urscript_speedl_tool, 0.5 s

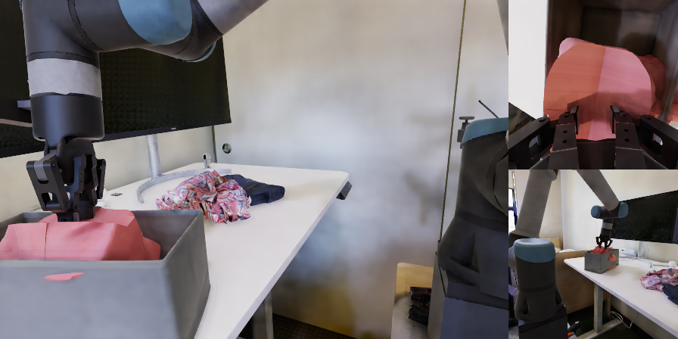R -227 142 346, 1 98 -18, -8 18 98, 30. Camera 284, -1 23 97, 100 5 0

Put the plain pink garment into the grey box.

speedl(in_tool([0.001, 0.002, 0.008, 0.04, 0.00, 0.00]), a=5)
rq_move(255)
